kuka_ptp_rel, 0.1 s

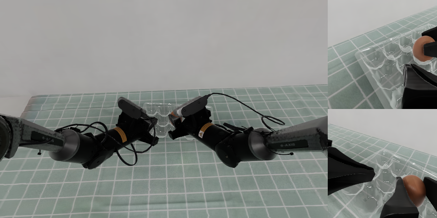R joints 37 129 -64 0 -41 0, 461 19 52, 76 53 -36, 57 -82 1, 37. L joints -12 121 -49 32 -46 -11, 443 93 44, 70 -58 -42, -64 -77 0, 1. Camera 86 44 489, 68 3 -74, 0 -100 -3

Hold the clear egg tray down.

R: GRIP(32.7)
L: GRIP(0.2)
